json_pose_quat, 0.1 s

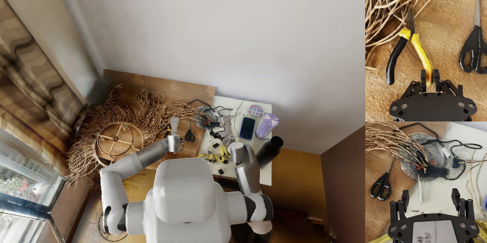R 458 -218 150, 79 13 -60, 16 -99 -1, 70. L 469 30 39, 50 -2 -86, -4 -100 0, 13. Camera -94 18 1224, 50 -3 -86, -7 -100 0
{"right": {"position": [0.458, -0.218, 0.150], "rotation": [0.038, -0.891, -0.070, -0.447], "gripper": 0.070}, "left": {"position": [0.469, 0.030, 0.039], "rotation": [0.006, 0.965, -0.017, 0.261], "gripper": 0.013}}

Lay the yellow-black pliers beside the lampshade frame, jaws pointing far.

{"left": {"position": [0.444, 0.048, 0.041], "rotation": [0.016, 0.964, -0.054, 0.261], "gripper": 0.000}}
